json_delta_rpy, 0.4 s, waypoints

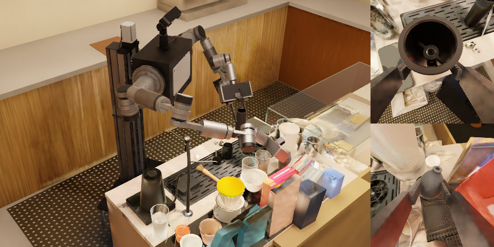R 722 -194 106, 46 53 -71, 75 -66 0, 31. L 461 64 77, 39 -45 -81, -75 -66 0, 52. Base. Camera 837 -1678 1252, -30 77 -56, 93 36 0

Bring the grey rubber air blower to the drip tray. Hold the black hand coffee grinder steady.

{"right": {"position": {"x": -0.5, "y": -0.5, "z": 26.9}, "rotation": {"roll": -0.3, "pitch": -0.1, "yaw": 0.3}, "grip": 0.20}, "left": {"position": {"x": 0.2, "y": 0.1, "z": 0.0}, "grip": 0.12}}
